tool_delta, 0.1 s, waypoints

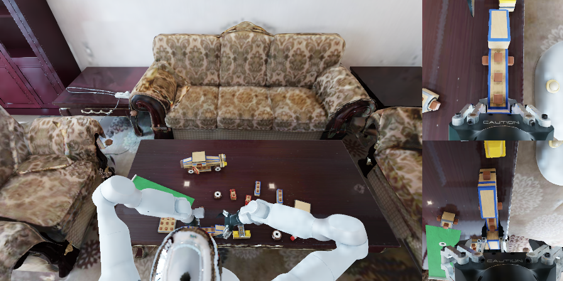R -6 1132 473, -71 71 3, -5 0 -100, 100. L -94 1238 492, 25 97 0, 1 0 -100, 31. Camera 1262, -2 71 70, 100 3 0

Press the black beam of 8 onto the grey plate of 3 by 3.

R500500500501500500501 L500500501501501500469
